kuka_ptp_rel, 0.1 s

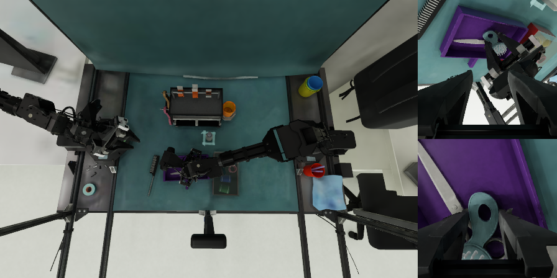R joints 15 43 -23 -7 61 36, -123 83 23, 7 18 -98, 95 -32 1, 28. L joints -21 -56 54 9 57 -144, -50 268 211, -9 -57 -81, 53 -72 45, 34. Camera -154 5 783, 21 -1 -98, 1 -100 1

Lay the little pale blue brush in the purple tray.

R: PTP_REL {A1 -0.01, A2 0.08, A3 -0.19, A4 0.01, A5 0.13, A6 -0.04}
R: GRIP(0.0)
